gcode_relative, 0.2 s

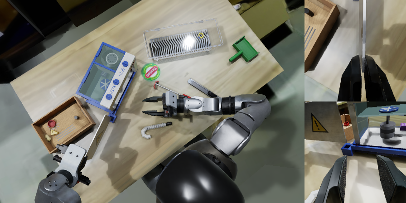R 234 -76 82, 76 64 -9, 63 -76 -16, 35. L 267 172 135, 11 -40 -91, -96 -28 0, 3. Camera 149 -13 835, 10 -12 -99, -76 -65 0

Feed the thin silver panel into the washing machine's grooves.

T1 G91 G1 X0.0 Y0.0 Z0.0 A0.0 B0.0 C0.0 S36.0
T2 G91 G1 X0.8 Y-1.9 Z-3.1 A0.0 B0.0 C0.0 S0.0
